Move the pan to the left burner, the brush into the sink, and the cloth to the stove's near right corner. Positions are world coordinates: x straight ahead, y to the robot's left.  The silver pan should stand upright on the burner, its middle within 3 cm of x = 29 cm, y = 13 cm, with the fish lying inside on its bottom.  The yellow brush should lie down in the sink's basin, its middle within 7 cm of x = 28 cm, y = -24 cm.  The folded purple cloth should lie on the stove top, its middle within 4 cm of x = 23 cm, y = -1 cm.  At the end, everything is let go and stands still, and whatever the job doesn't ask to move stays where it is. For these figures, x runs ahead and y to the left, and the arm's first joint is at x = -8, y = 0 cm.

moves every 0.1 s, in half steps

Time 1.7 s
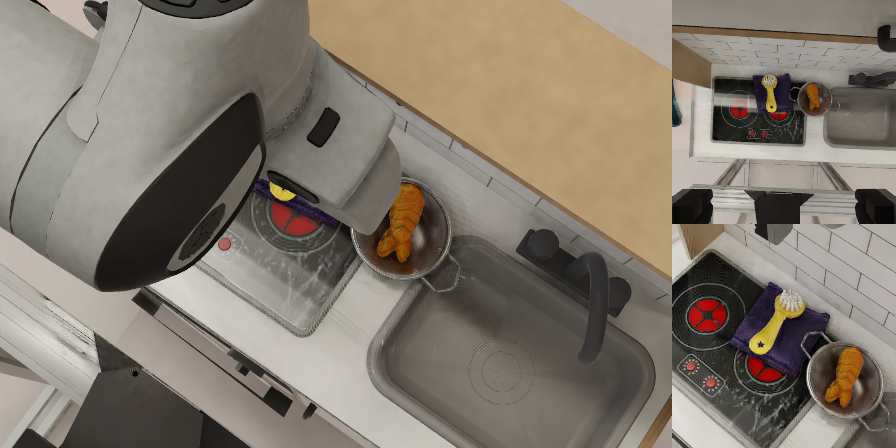C578 R488677300501600497584497446078e423588208

R498526502502500500500
R498550506504498498500
R497572508506498498495
R497570510506498498495
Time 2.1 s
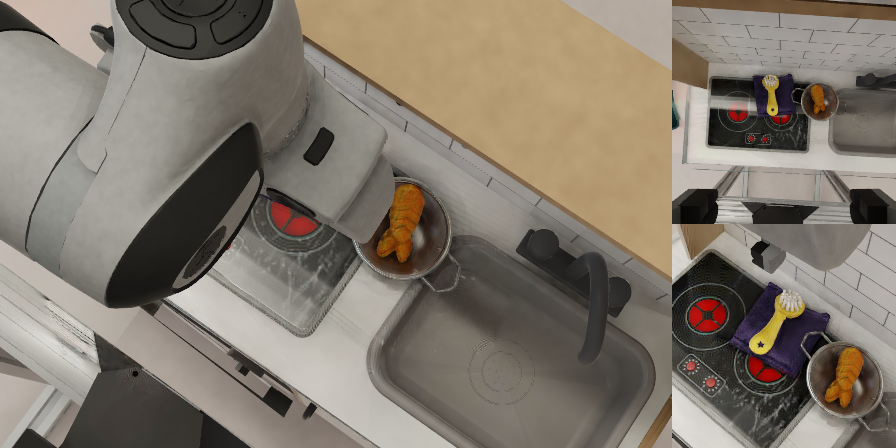C578 R488687300502600499585498447071e426587211

R497568510506498498500
R495568510506496496500
R495570508506496496496
R495570508506498498500
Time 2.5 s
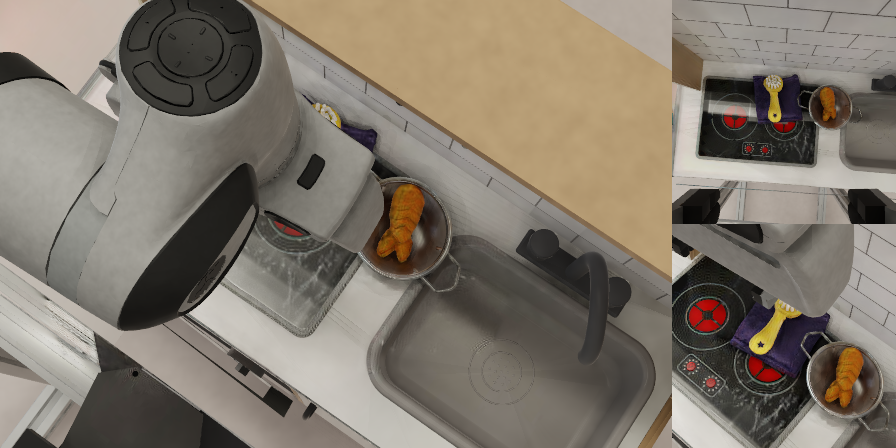C578 R487701302504600503586499449067e432584219

R497570510506498498495
R499570512506498498500
R499568512
R499568512504498498500
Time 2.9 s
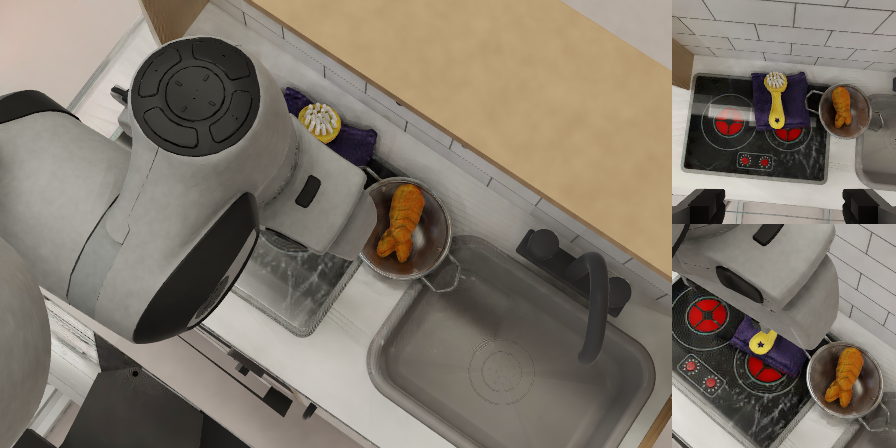C578 R486716303505600507586499450064e442582234

R501568516506498498493
R503568516506498498493
R505568518504498498500
R506566521
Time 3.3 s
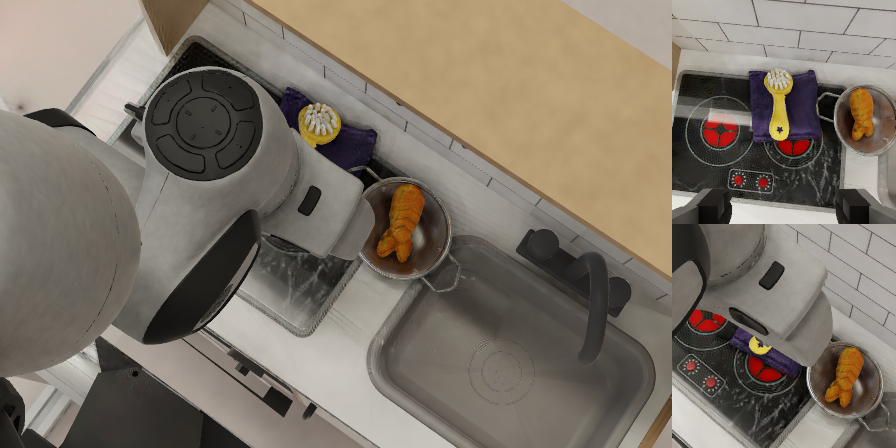C578 R487730306506599510587500451057e453586253

R506568521502498498492
R506566521502496498492
R505540512
R505534514
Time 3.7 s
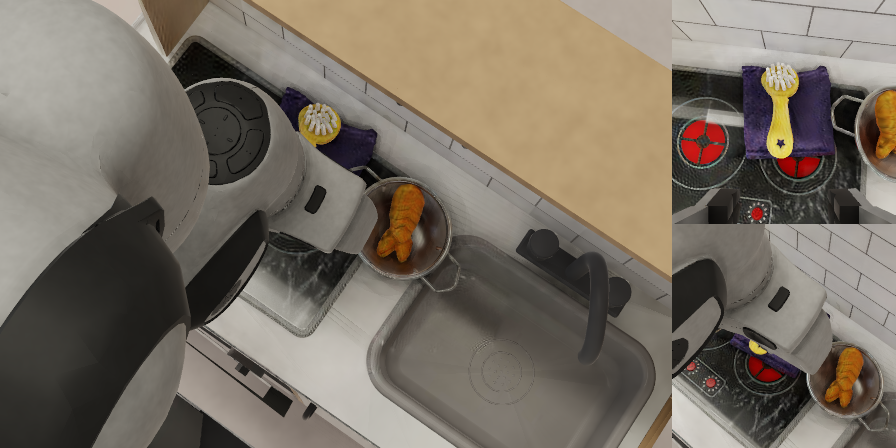C578 R488741310506599511588500452048e463593269

R505532516
R505544516502500500500
R503528510
R501516508
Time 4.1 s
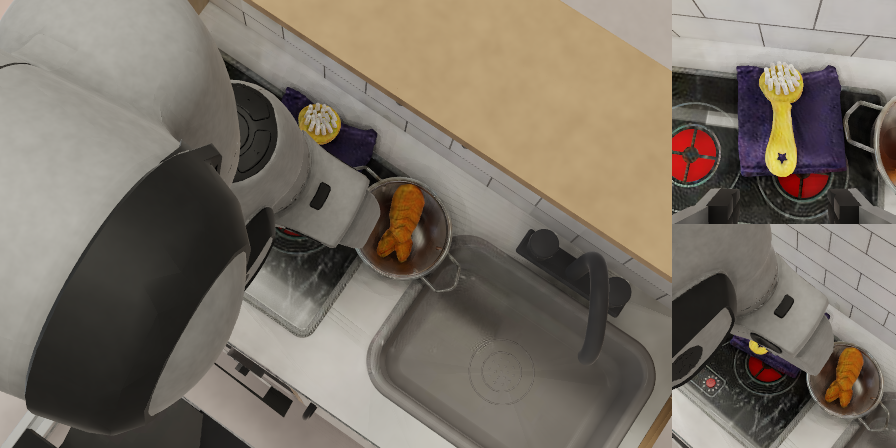C578 R488747312507599512588500452048e467598275

R503514508
R503522510
R503520510
R501514508
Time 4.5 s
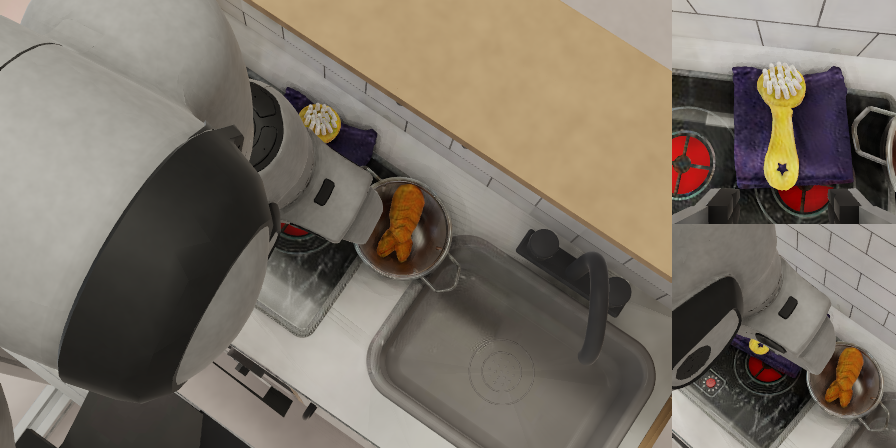C578 R489750313506599512588500452048e469601278

R502512506
R502514506500498500500
R502516506
R502510504
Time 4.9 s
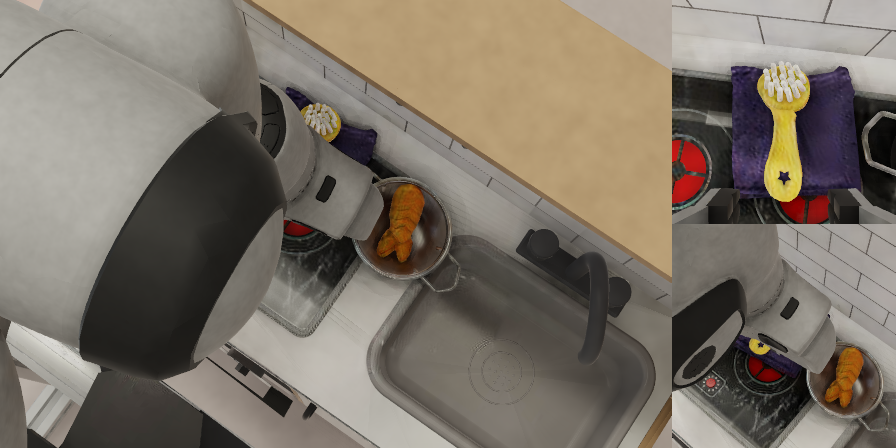C578 R489753315506599512588500453048e470603280

R502504502
hold
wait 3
R500516502
R502534504
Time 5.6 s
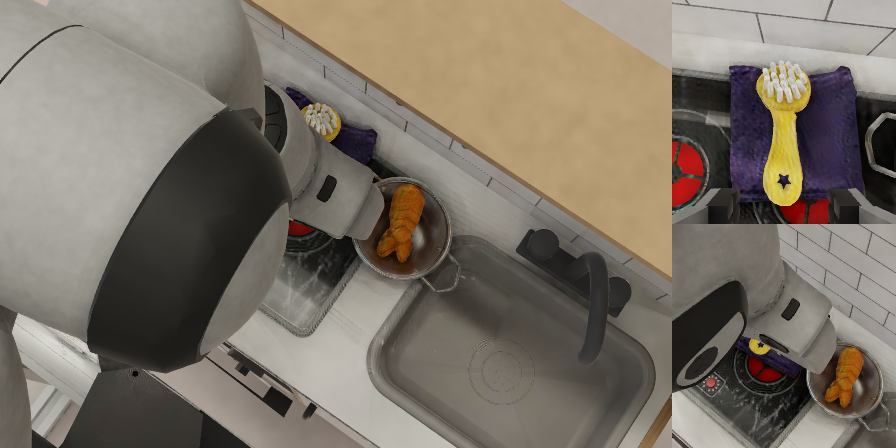C578 R489753315506599512588500453048e471604281

R504542506
R504536506
R502522506
R502518504
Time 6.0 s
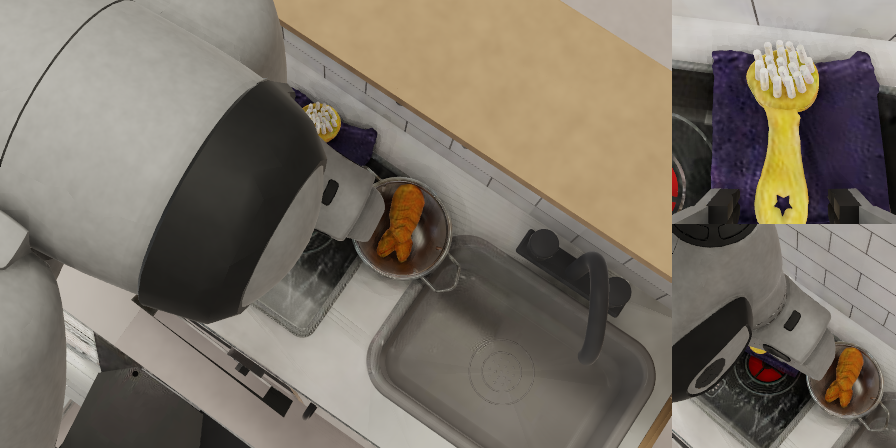C578 R490761316506599512588500453048e474611286

R502512502500500500495
R500504500500500500495
R500502500500500500495
R500502498500500500495
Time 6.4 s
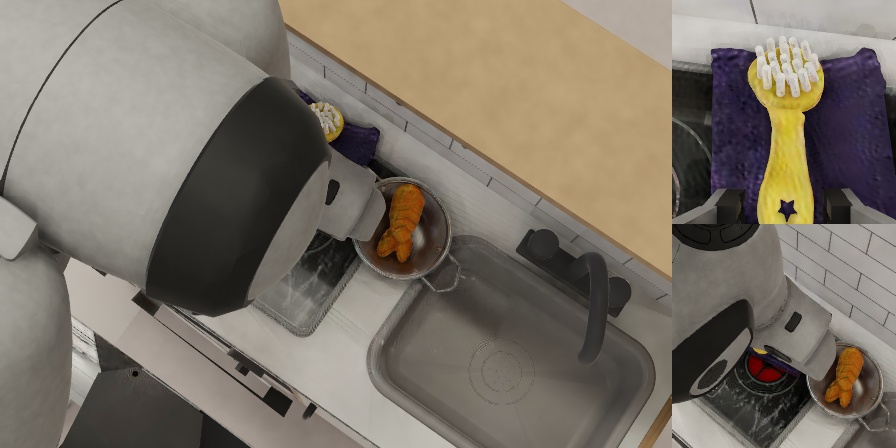C578 R490761316506599512588500453037e475612287

R498502500500500500495
R498502498500500500495
R498502498500500500495
R498502498500500500495
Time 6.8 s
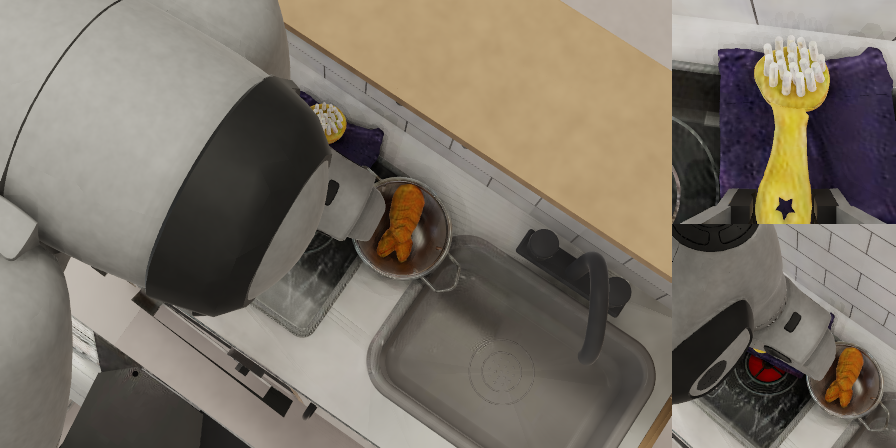C578 R490761316507599512588500453029e474611286

R498482496500500500495
R496462494500500500495
R496436494500500500495
R494428494500500500508
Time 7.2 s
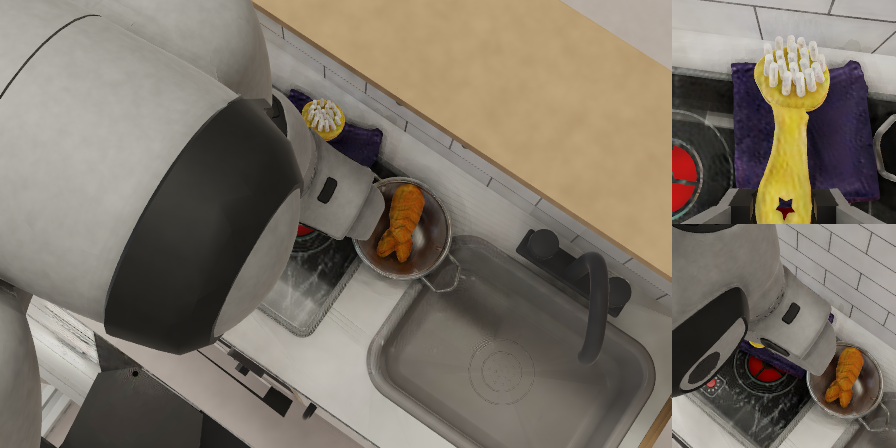C578 R490753315507599512588500453029e471605282

R496456496
R498486498
R500504502
hold
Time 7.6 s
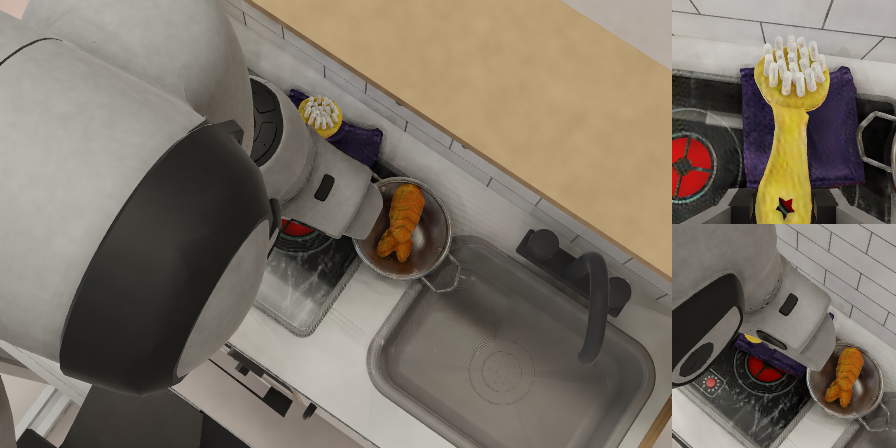C578 R489750314506599512588500453029e469601278

R502496502
hold
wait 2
R516490481500502500500
R531484464
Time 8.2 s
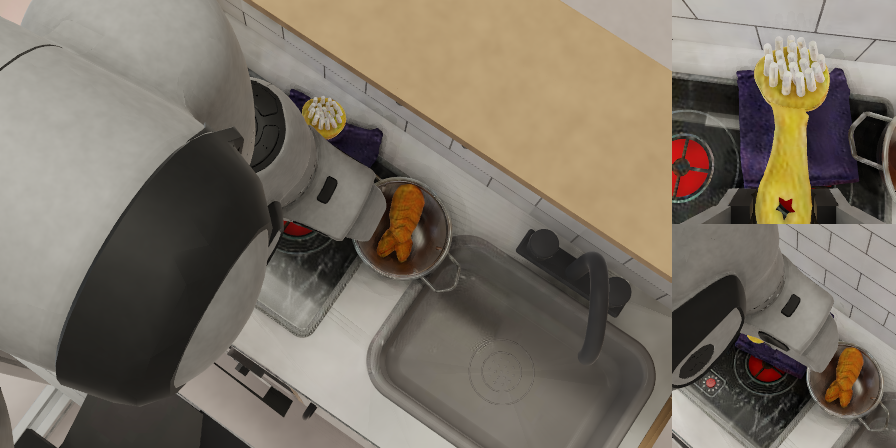C578 R490750314507599512588500453029e469601277

R546480447500504500500
R546484447
R544490449500502502500
R544492449500502502500
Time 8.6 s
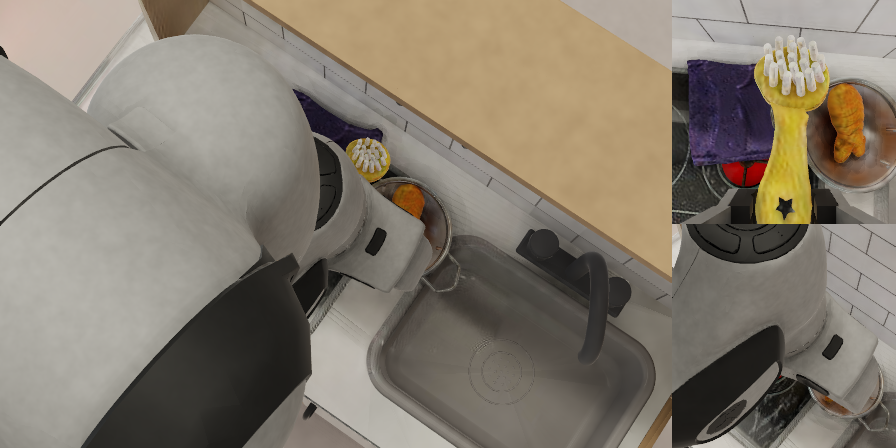C578 R501746301507599512587500450029e475597267

R546496447500504500500
R544498449
R544500449500502500500
R548500448500504500500
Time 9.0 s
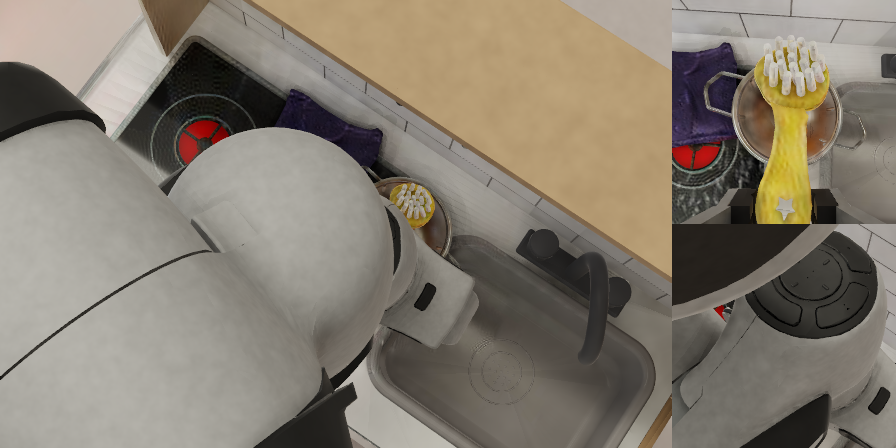C578 R510745290508599511585500447029e480597259

R548502446
R546502449500502500500
R546502449500504502500
R548502450
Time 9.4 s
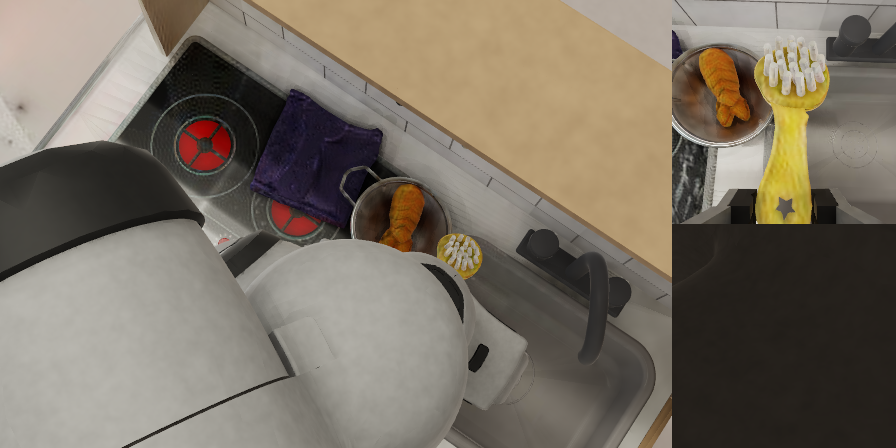C578 R520745279508599511584500445029e485597251

R548502450502502500500
R548504450
R546512451500502500500
R548520454500504502500
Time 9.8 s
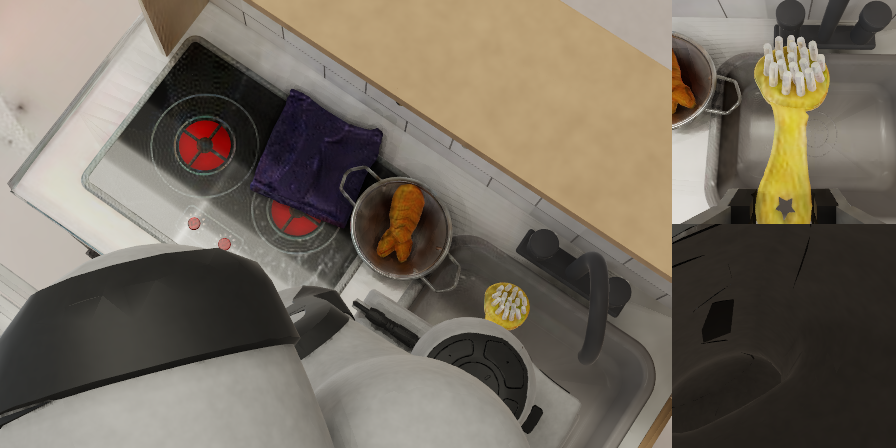C578 R530746268508599511582500443029e490599242

R543536463
R539550469500502500500
R527564484
R520570496
